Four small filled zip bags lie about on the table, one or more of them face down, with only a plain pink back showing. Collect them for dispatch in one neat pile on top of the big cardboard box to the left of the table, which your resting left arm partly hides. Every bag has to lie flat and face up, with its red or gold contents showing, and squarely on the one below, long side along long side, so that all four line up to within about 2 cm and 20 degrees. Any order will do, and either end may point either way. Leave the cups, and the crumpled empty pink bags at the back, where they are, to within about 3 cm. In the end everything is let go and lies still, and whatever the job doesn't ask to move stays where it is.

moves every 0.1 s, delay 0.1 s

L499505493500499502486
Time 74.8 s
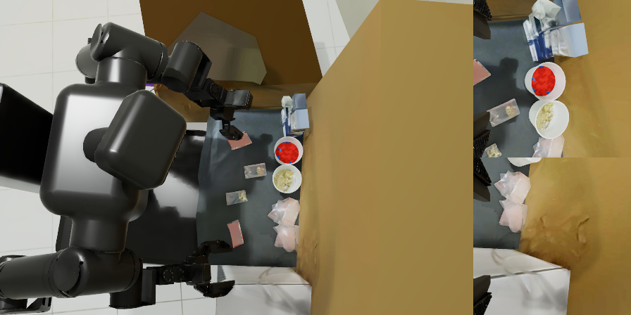C579 R501797226581559505507499400083e370726222 L510800338554583487478499402083e404748362

L497510486500498504486
L495519469500495508488
L493527458500492511493
L492530445498492512500e525516459
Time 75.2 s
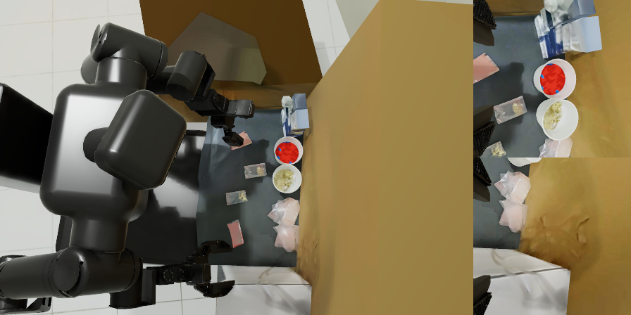C579 R501797226581559505507499400083e370726222 L507807329547588492486499401069e409752354

L491533444499492513500
L491535444499491515500
L488539440499490516500e535512494
L487542439499491517500e536510493
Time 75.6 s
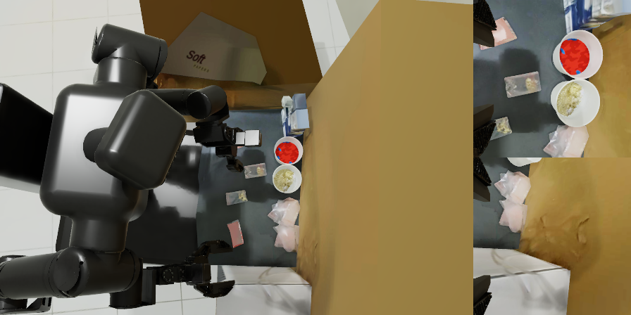C579 R501797226581559505507499400083e370726222 L504820309531595497501497400069e419757345

L487541445499493515500
L492541453500492513500
L492543455500492513500e541505492
L494547466501494512500e542504495
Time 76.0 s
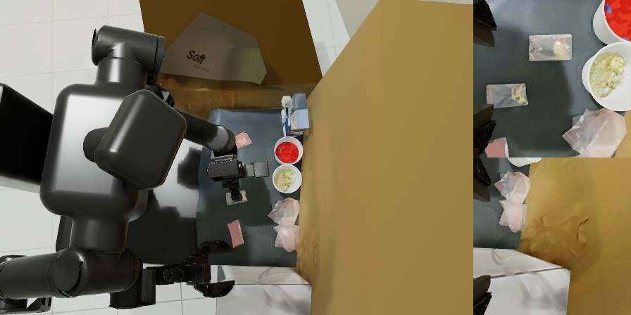C579 R501797226581559505507499400083e370726222 L500837289511599498514497401069e432759341

L496550478502495510500
L499539491501496506500
L501525497500498504500
L501512500e514500505
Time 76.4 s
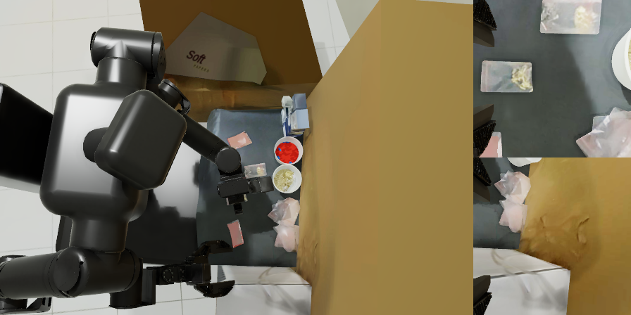C579 R501797226581559505507499400083e370726222 L498853284500600500520500402069e444760340

L501503500e508500505
hold
hold
hold
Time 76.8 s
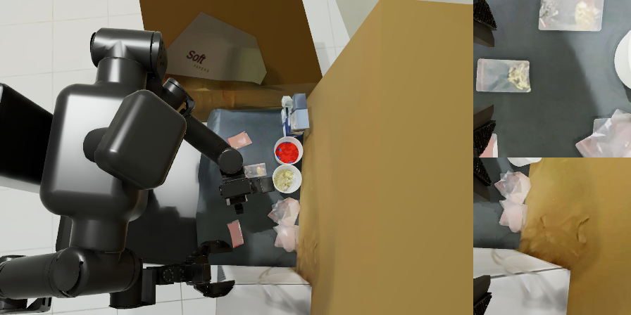C579 R501797226581559505507499400083e370726222 L499854283500600499520499402069e446760340

L500505501501500500495
L500509500501500500495
L500511499500500500495
L501511497500501499494e514499508
L501509499500501499495e515499511
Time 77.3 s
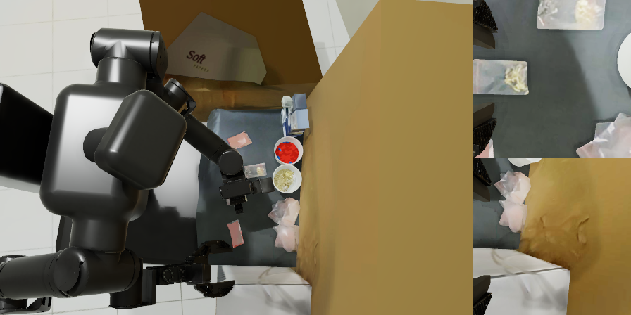C579 R501797226581559505507499400083e370726222 L498858283500600500521500402064e448760340

L501506501
L500505501
L500505500
L500503500500499500495e509499505
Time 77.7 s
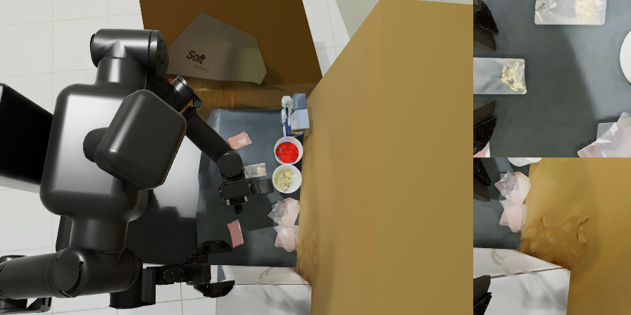C579 R501797226581559505507499400083e370726222 L498860283500600500519500402061e452759343

L501501499500499500495e508499505
L501501501501501500495
L500501501500501500490
L500500500500500500490
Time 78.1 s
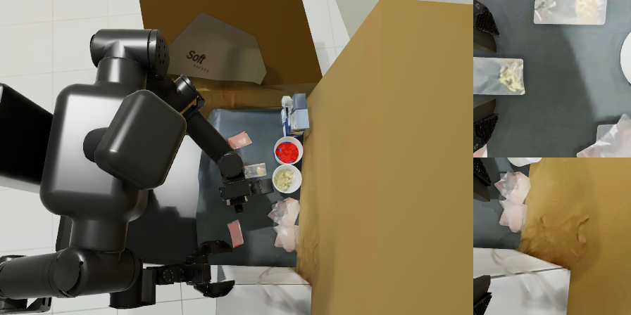C579 R501797226581559505507499400083e370726222 L499861283500600500520500402055e453759344

L500500500500500500490
L500500499500500500490
L500500499500500500490
L500500499500500500490
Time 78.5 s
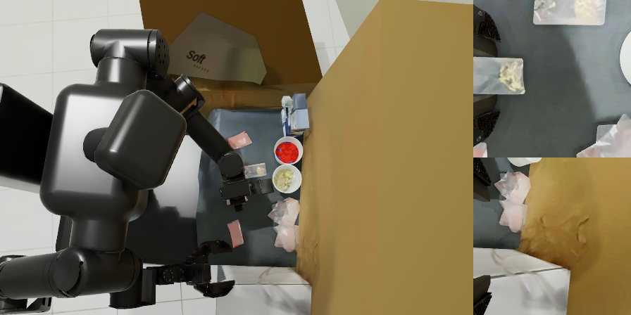C579 R501797226581559505507499400083e370726222 L499861283500600500520500402045e453759344

L499500499500500500490
L499501499500500500495
L499501499500500500495
L499501500500500500495
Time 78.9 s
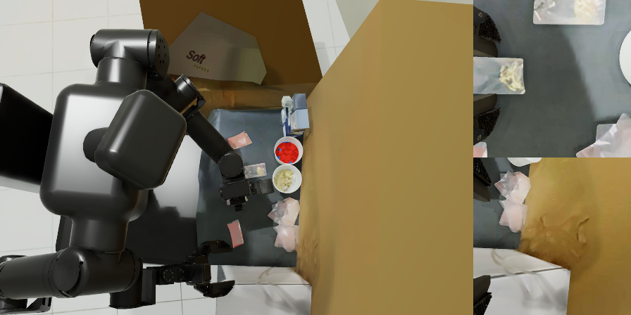C579 R501797226581559505507499400083e370726222 L499860283500600500520500402044e453759344

L499501500500500500505
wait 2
L499499499500500500507
L500498499
L500487500500501500500
L499477500499502500500e503499515
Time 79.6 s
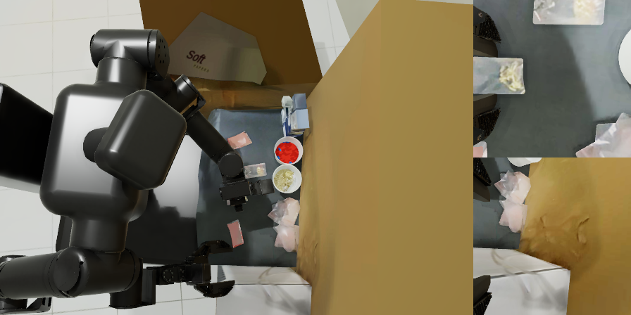C579 R501797226581559505507499400083e370726222 L499859283500600501519501402045e454759346

L499461512499509500500e505498532
L500450526500516500500
L503449538500520499500
L502454547499523499500
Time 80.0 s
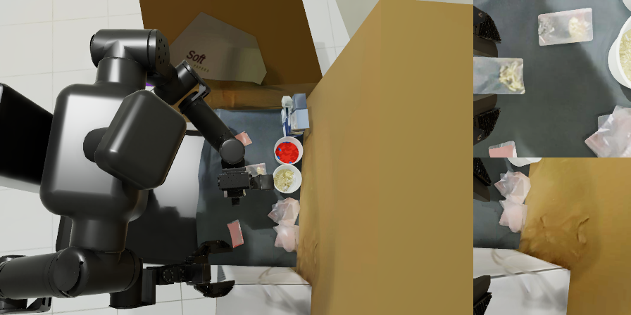C579 R501797226581559505507499400083e370726222 L497844290499600500503500400045e455758357

L501460555500524499500
L503463558500525499500
L502465559500525499500e522465557
L503466560500525499500e523459556
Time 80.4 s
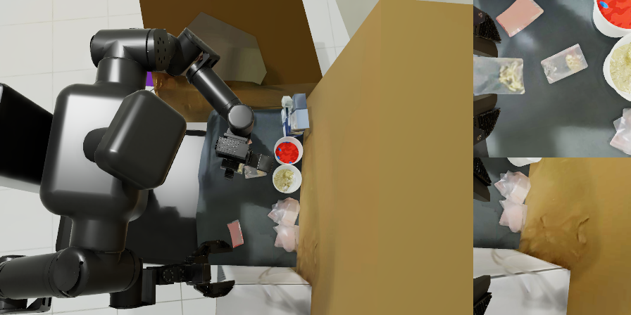C579 R501797226581559505507499400083e370726222 L496826314499600499465499406045e460748380

L501468561501526499500
L500468561501526499500
L501470562500526499500e506453542
L502472563500525498500e499452540
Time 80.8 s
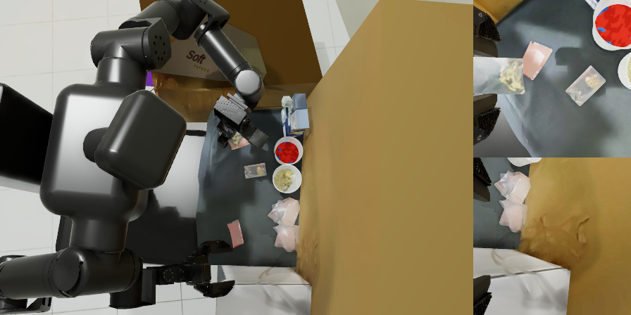C579 R501797226581559505507499400083e370726222 L494814338498600498433498426045e464731399

L504475567501525498500
L501477566501525498500
L498481573501527499500e477407543
L497480584502532499500e469388540
